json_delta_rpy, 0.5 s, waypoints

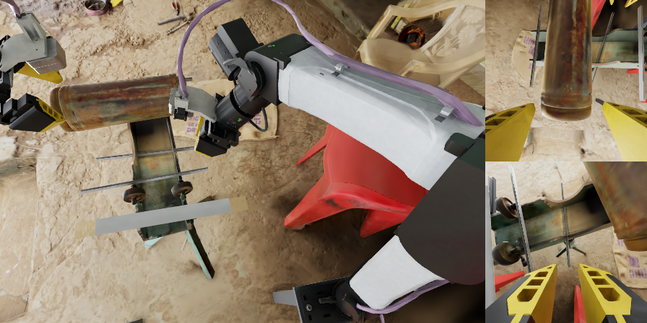R 331 -48 862, 5 58 -81, 98 -17 -6, 29. L 411 197 925, 12 -48 -87, -98 -18 -4, 93. Camera 55 -50 1278, 46 -15 -88, -17 -98 8

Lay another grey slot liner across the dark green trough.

{"right": {"position": {"x": 5.6, "y": 19.7, "z": -31.9}, "rotation": {"roll": -2.4, "pitch": 3.1, "yaw": 1.7}}, "left": {"position": {"x": -0.3, "y": -0.9, "z": 2.0}, "rotation": {"roll": -0.2, "pitch": -0.5, "yaw": -0.2}, "grip": 1.00}}
